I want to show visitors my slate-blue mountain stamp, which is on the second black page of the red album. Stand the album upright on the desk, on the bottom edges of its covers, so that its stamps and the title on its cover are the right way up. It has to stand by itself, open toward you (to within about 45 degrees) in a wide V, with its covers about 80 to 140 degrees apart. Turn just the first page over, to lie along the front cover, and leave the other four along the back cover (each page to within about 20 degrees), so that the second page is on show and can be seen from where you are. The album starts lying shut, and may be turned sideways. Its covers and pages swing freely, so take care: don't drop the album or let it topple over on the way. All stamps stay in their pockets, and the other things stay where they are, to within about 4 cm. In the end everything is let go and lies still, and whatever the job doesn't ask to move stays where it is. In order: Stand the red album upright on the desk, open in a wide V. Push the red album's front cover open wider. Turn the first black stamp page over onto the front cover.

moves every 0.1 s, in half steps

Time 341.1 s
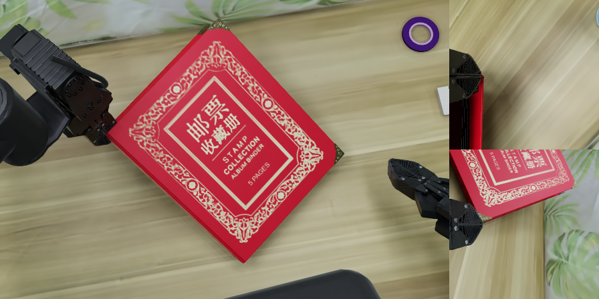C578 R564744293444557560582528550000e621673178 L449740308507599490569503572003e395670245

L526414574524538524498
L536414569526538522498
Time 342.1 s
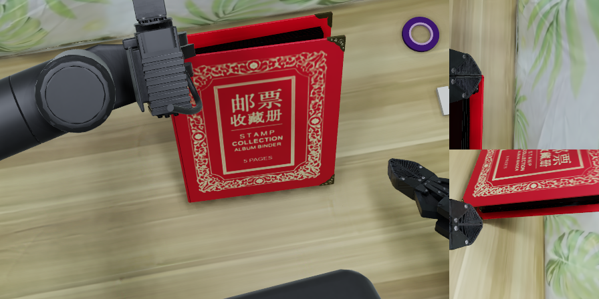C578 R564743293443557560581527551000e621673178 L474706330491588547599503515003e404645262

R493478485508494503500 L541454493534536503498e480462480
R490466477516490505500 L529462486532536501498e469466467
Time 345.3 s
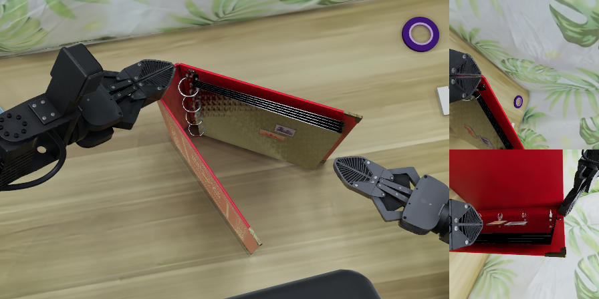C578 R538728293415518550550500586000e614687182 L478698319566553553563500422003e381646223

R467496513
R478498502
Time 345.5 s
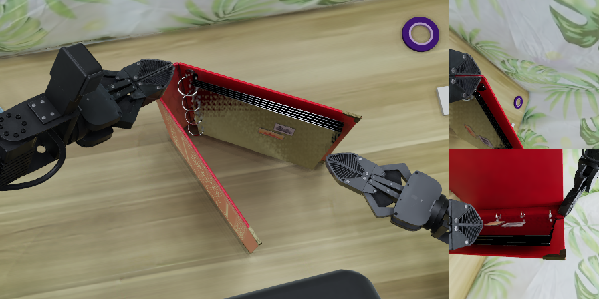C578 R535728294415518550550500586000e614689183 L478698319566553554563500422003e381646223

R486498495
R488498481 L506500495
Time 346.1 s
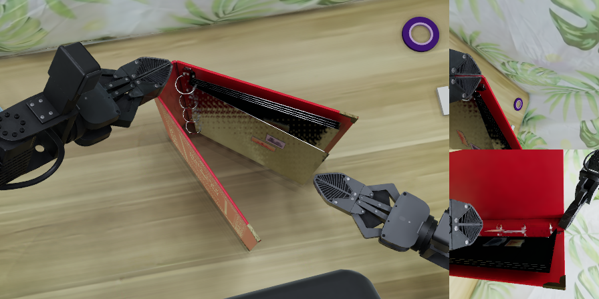C578 R530728285415518549550499587000e612685177 L477698320565553554564500423003e381646223

R474498458 L506500495
R491498465 L506500495
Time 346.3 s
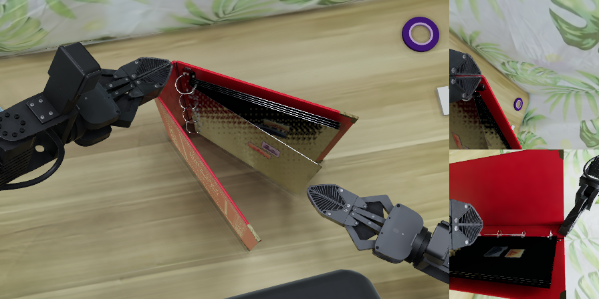C578 R528728281415518549550500587000e611684175 L477698319565553554563500423003e381646223

R509496469 L504500496
R535498511
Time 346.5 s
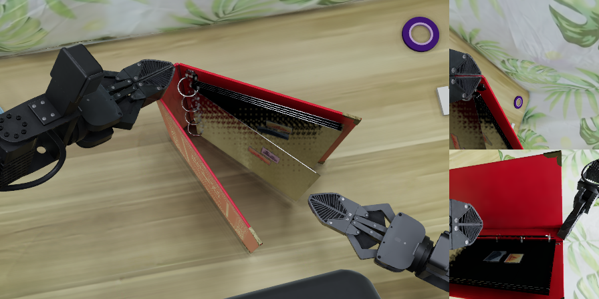C578 R529727279414517549550501587000e611682174 L478698319566553553563500422003e381646223

R554502553
R538502547e506522525
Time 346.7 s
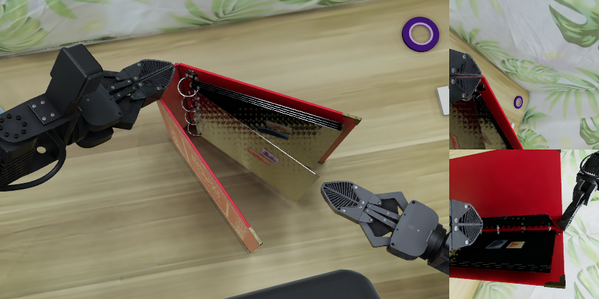C578 R534727284415517549550501587000e613683176 L478698319566553553563500422003e381646223

R515500517e495512508
R504500502
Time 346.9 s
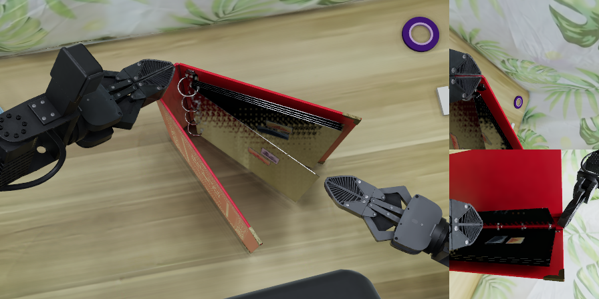C578 R535727285415517549550500587000e612684177 L478698319566553553563500422003e381646223

hold
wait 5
R475500516
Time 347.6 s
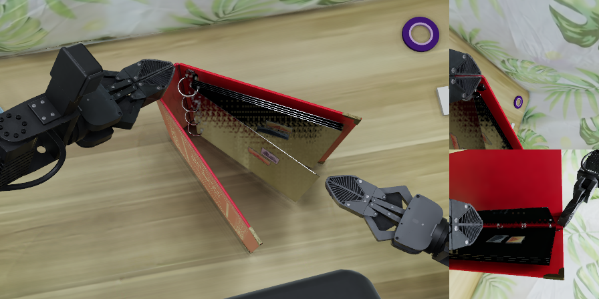C578 R535728286415518550550500586000e612685177 L478698319566553553563500422003e381646223

R449500534
R448490516502488502500
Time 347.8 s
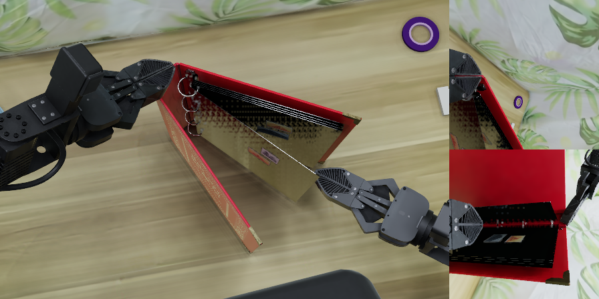C578 R530728288415518549550501587000e612688180 L478698319566553553563500422003e381646223

R465490489504480502500
R457500464502474500500
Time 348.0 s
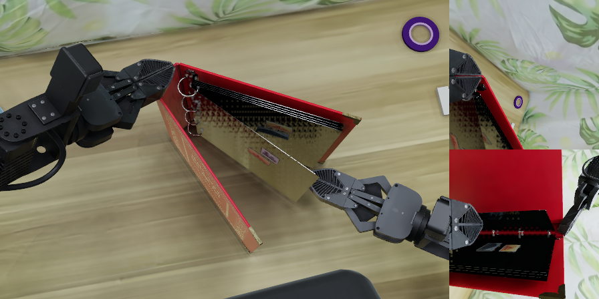C578 R526728286411518542543500591000e613689183 L478698319566553553563500422003e381646223

R434504448500468500500
R416504453500472500500
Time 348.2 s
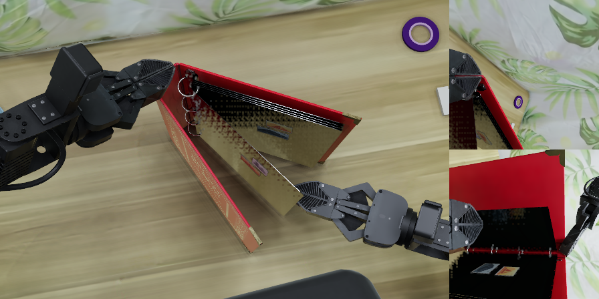C578 R519729281407518532533500595000e614690186 L478698319566553553563500422003e381646223

R407506462500478500500
R400504473500484502500
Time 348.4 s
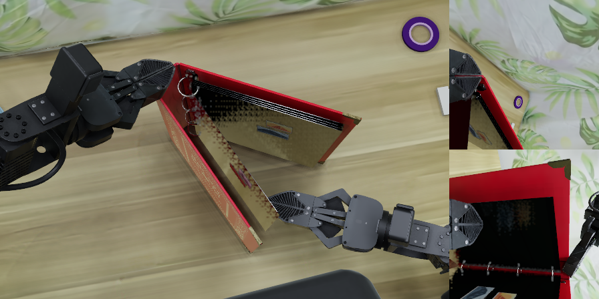C578 R510730278405519526526500597000e613694188 L478698319566553553563500422003e381646223

R399504485502488502500e460552527
R396506493502492504500e446556521
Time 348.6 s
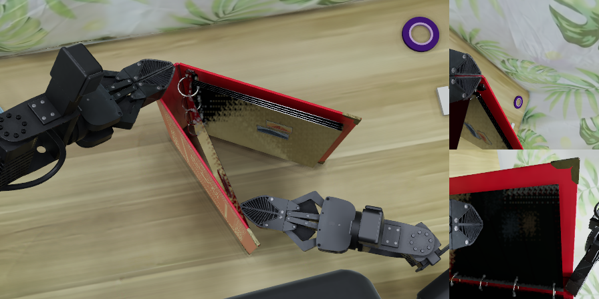C578 R500731276404519522523500597000e609699191 L478698319566553553563500422003e381646223

R396508495
R398512497500502502500
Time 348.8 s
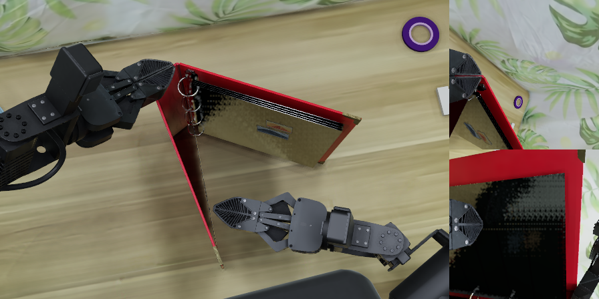C578 R490733276404519522523500597000e603704193 L478698319566553553563500422003e381646223

R398510497500504502500
R399508505500506504500
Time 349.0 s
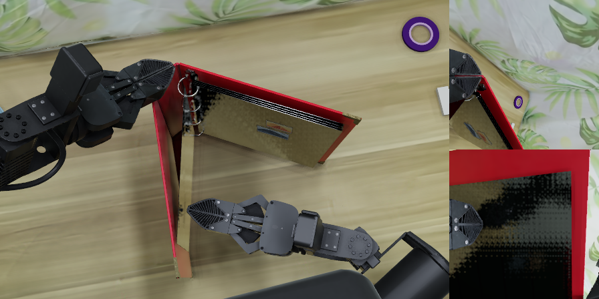C578 R480735276405518524525500597000e596708194 L478698319566553553563500422003e381646223

R400510515500510502500
R401508530500512502500
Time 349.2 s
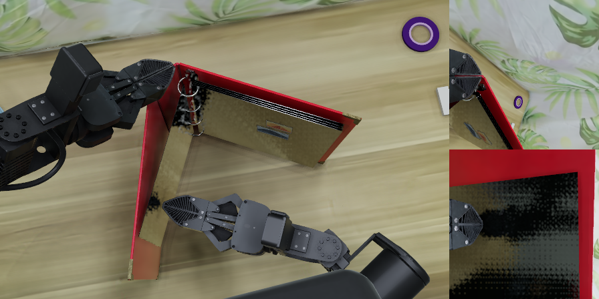C578 R471737279406519529529500596000e589712195 L478698319566553553563500422003e381646223

R404504538500512504500e436536547
R426502540500510502500e459528555
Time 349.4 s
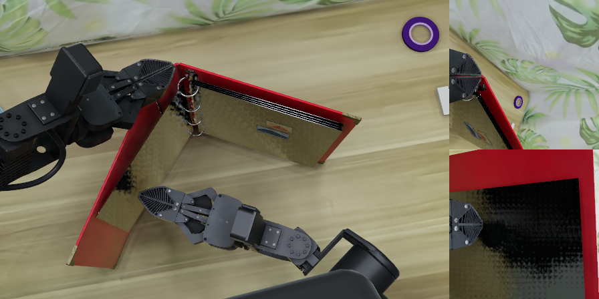C578 R462738283407518533534501594000e583715199 L478698319566553553563500422003e381646223

R445500533502506500500
R464496525
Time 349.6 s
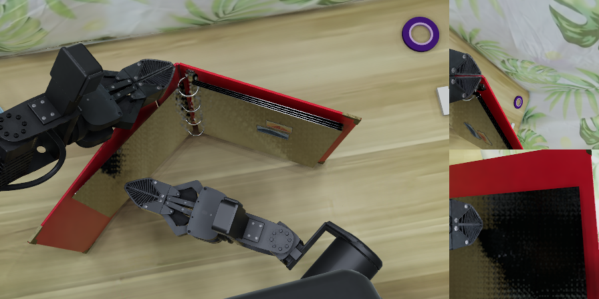C578 R458738286408518535536500593000e580717203 L478698319566553553563500422003e381646223

R475496516500502500500e499508538
R489498509e511504531
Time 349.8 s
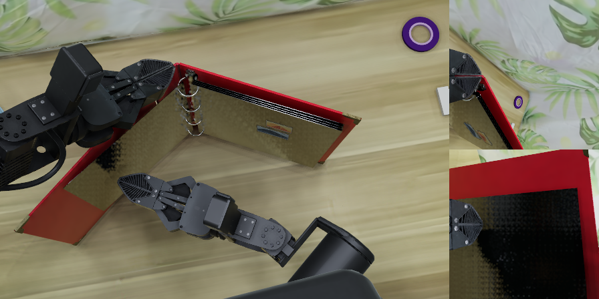C578 R456737288409518537537501593000e579718206 L478698319566553553563500422003e381646223

R496500500
hold
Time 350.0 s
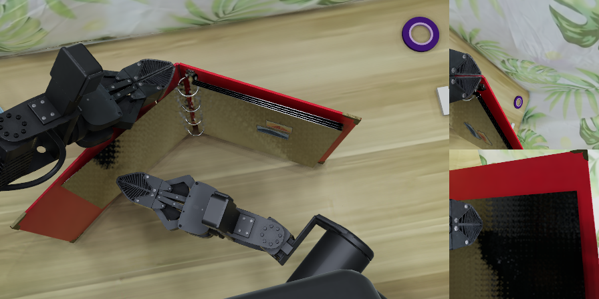C578 R455737288408518536537500593000e579718207 L478698319566553553563500422003e381646223

hold
R519500484 L500500500500500500514
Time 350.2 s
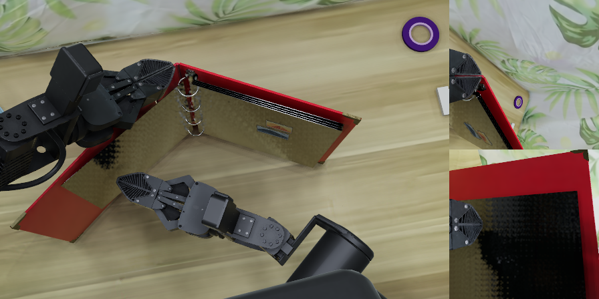C578 R456737287408518536537500593000e580717207 L478698319566553553563500422004e381646223

R539500467 L500500500500500500514
R574500454 L500500500500500500511
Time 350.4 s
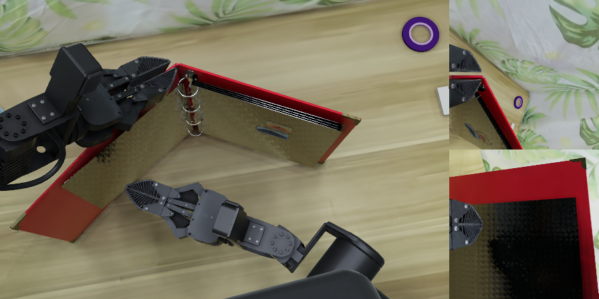C578 R461737284408517536536500593000e586715204 L478698319566553553563500422013e381646223

R601502449500502500500e600454456
R618506456e606442459 L500494498
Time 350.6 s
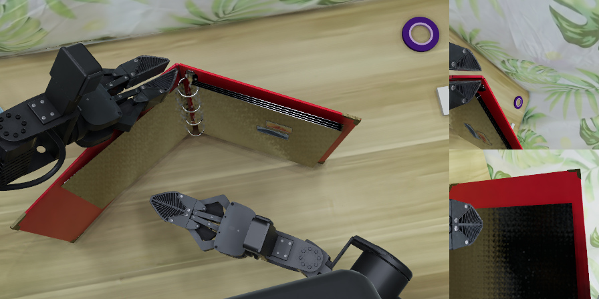C578 R471737279409517537537500593000e595711199 L478698319566553553563500422015e381646223

R620506460500502498500 L498488498
R621504470 L494468495
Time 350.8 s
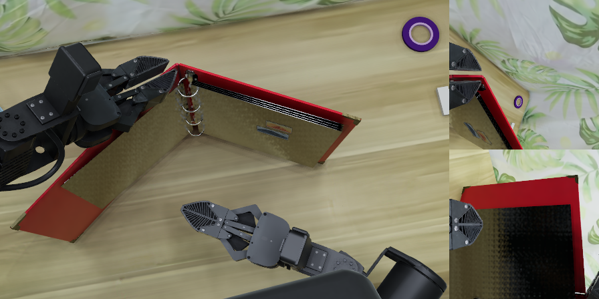C578 R483737276409517538538500592000e605704196 L478697318566553553563499422015e381646222

R623506473498502498500 L493454493
R624506479498504498500 L491440493502500500515
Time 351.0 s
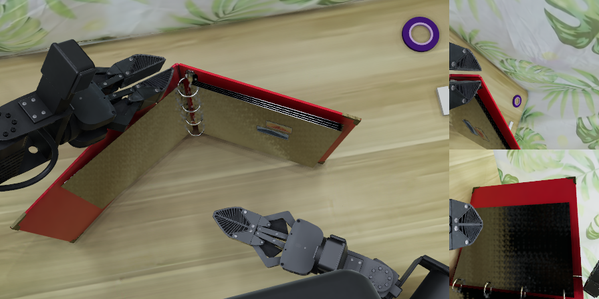C578 R496737274409517538539500592000e613696194 L477693317566553553563499422017e380644221

R624504479 L489438493502500500515
R624508483 L490448497504500500531
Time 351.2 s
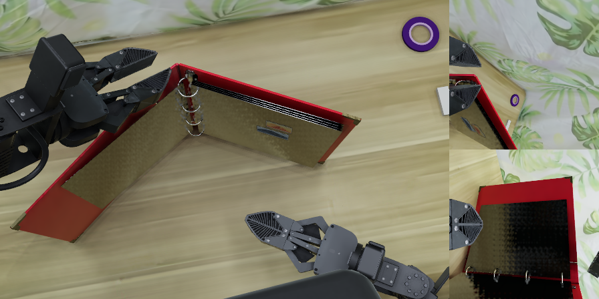C578 R508736272410516539540501592000e620688192 L476687317566553553563499422030e380643219

R626510485500502498500e545426486 L494464497504500500524
R603508489e529444484 L498482498502500500516
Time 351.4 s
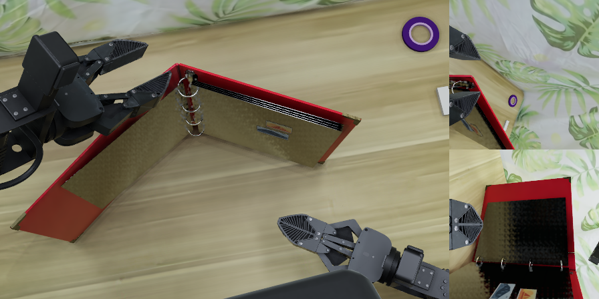C578 R520736271410516540540500591000e624682191 L475684316566553554563500423047e380642218

R581510491 L500492500500500500505
R543504496
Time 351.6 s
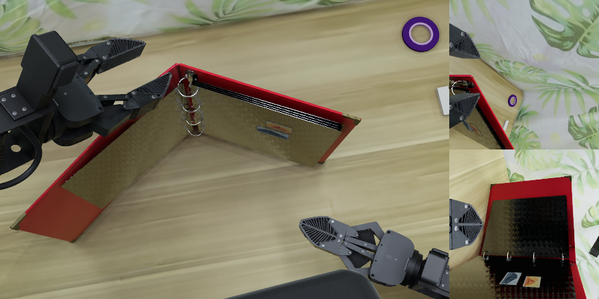C578 R526737270410517540541500591000e626679191 L475684316566553554563500423050e380642218

R514504497
hold
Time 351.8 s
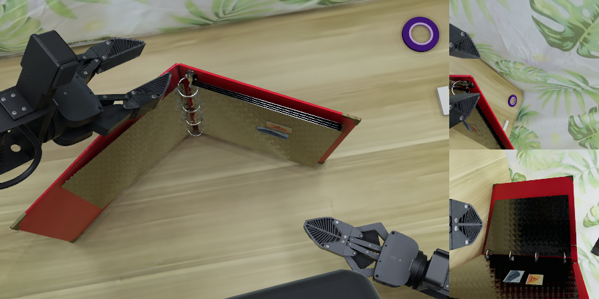C578 R527737270410517540541500591000e626678191 L475684316566553554563500423050e380642218

hold
hold
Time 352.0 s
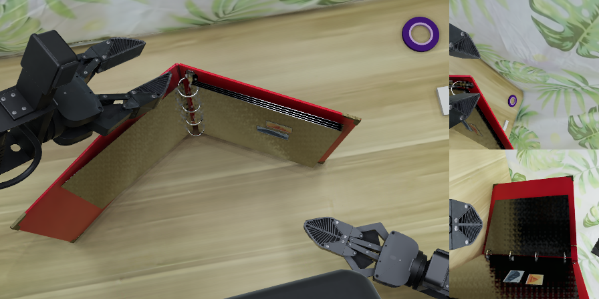C578 R527737270410517540541500591000e626678191 L475684316566553554563500423050e380642218

hold
hold
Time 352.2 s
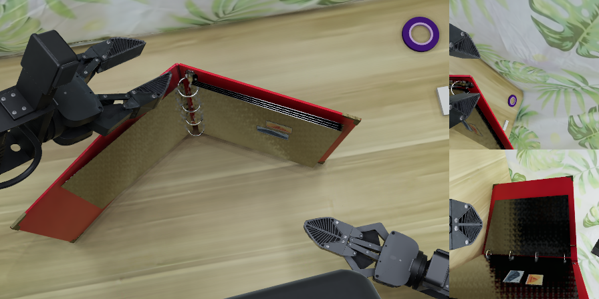C578 R527737270410517540541500591000e626678191 L475684316566553554563500423050e380642218

hold
hold
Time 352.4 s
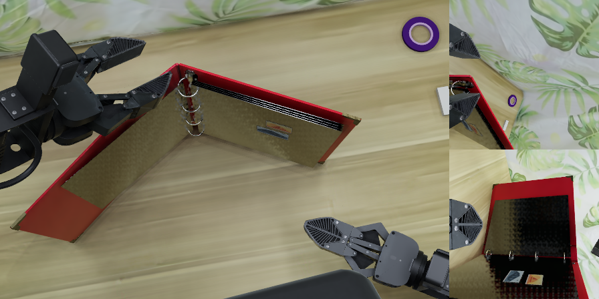C578 R527737270410517540541500591000e626678191 L475684316566553554563500423050e380642218

hold
hold
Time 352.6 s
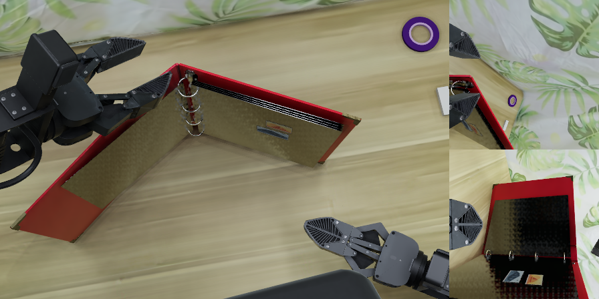C578 R527737270410517540541500591000e626678191 L475684316566553554563500423050e380642218

hold
hold
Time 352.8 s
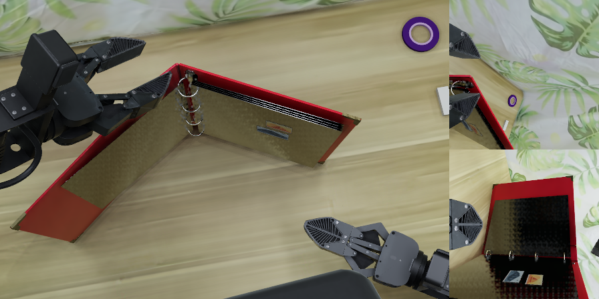C578 R527737270410517540541500591000e626678191 L475684316566553554563500423050e380642218

done
